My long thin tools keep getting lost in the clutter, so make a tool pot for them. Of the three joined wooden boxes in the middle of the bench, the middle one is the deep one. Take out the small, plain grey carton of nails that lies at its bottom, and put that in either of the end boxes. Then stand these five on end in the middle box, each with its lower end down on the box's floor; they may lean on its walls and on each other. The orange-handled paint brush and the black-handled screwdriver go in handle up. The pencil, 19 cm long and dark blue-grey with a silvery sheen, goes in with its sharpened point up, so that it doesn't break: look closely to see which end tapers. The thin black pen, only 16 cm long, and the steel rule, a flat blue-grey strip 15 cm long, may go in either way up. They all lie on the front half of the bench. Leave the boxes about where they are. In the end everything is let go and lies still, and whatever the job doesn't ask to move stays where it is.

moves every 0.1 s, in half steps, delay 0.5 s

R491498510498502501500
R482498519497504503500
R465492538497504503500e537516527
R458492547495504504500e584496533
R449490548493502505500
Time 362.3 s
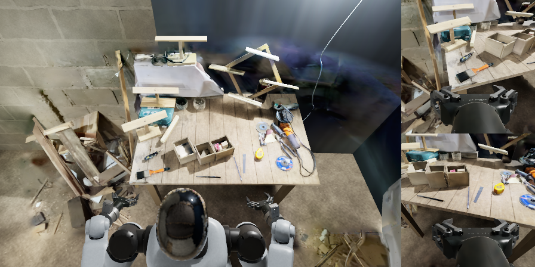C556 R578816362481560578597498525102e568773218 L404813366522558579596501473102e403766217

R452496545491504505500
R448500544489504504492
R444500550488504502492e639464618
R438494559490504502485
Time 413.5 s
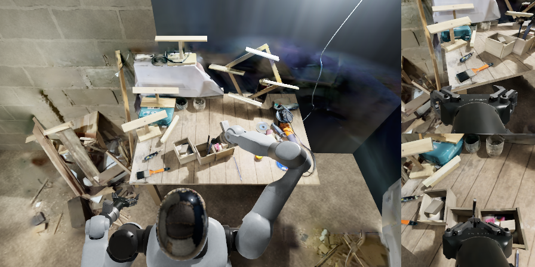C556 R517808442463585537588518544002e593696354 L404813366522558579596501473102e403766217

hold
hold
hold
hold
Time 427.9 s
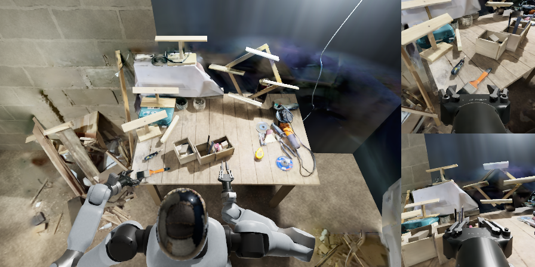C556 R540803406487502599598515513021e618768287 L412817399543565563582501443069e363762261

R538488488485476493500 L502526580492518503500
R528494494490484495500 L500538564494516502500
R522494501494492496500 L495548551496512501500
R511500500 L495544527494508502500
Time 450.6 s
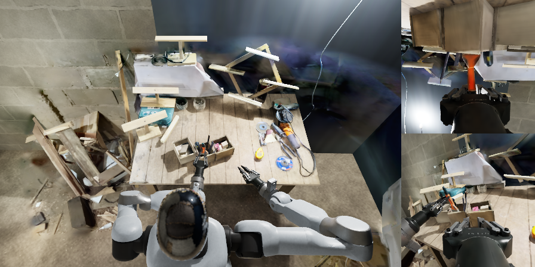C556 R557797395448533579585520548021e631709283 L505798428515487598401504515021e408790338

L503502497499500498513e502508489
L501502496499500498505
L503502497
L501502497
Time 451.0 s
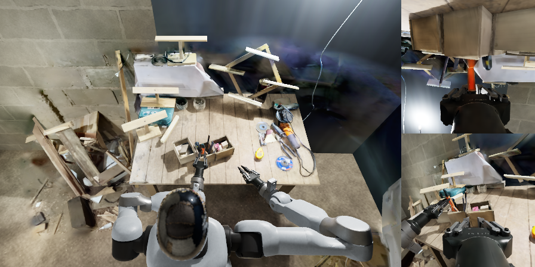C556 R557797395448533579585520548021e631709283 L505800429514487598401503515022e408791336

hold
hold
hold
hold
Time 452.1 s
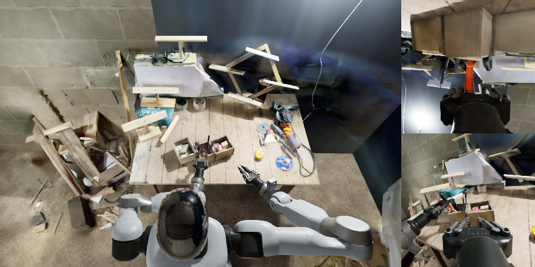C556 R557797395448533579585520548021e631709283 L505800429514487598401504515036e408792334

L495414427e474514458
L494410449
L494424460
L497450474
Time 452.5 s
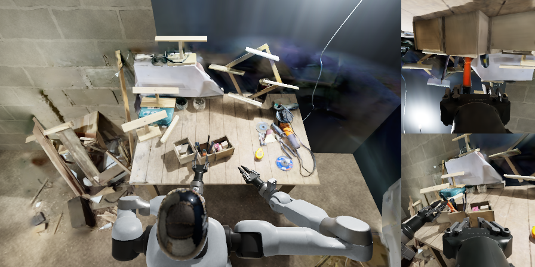C556 R557797395448533579585520548021e631709283 L503798418513487598401503514055e406793331

L498468484e496510478
L498486494e499510479
L499496498
hold
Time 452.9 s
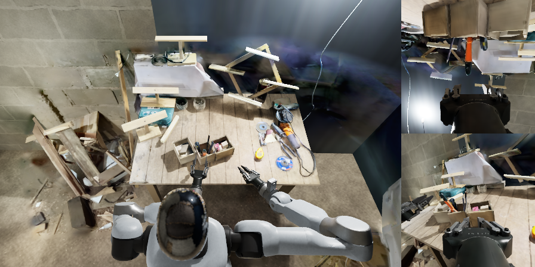C556 R557797395448533579585520548021e631709283 L502783406514487598401503514055e402795325

hold
hold
hold
hold
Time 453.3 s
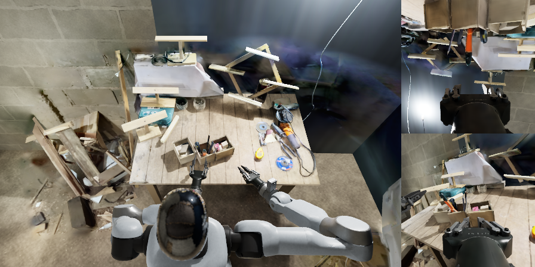C556 R557797395448533579585520548021e631709283 L501779404514487598401504514055e402796323

hold
hold
hold
hold
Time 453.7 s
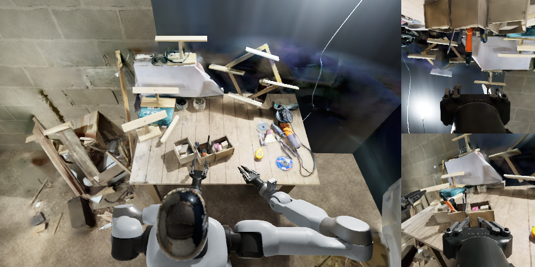C556 R557797395448533579585520548021e631709283 L501779404514487598401504515055e402796323

hold
hold
hold
hold
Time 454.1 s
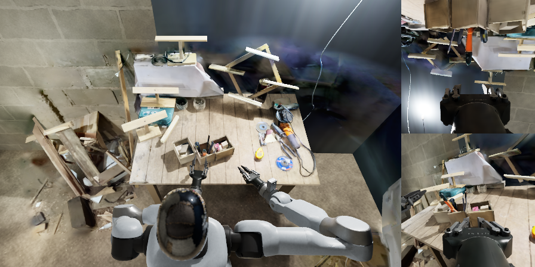C556 R557797395448533579585520548021e631709283 L501779404514487598401504515055e402796323

hold
hold
hold
hold
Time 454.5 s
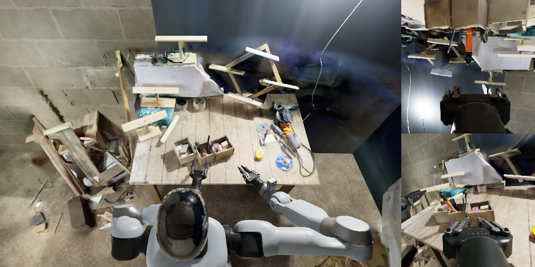C556 R557797395448533579585520548021e631709283 L501779404514487598401504515055e402796323

done
